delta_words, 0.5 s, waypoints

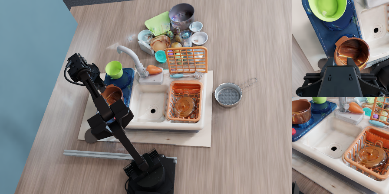R -365 763 509, 9 99 -5, 89 -10 -45, 26. Camera 976, -22 84 50, 97 25 0

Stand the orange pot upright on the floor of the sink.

R left 10 down 14 away 1 tipaway 1 open 1
